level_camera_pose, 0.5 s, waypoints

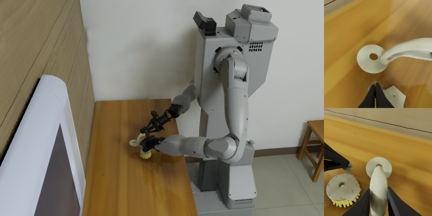R -90 1221 1529, -81 39 -43, -48 -4 88, 21. L -124 1246 1433, -58 52 63, 73 -1 68, 2. Camera 1343, 0 56 83, 100 0 0
R477805632419539457452496588021 L469811608442552563573499568002

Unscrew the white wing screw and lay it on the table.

R469813640407524472471497596000 L453816612461552576589499546000
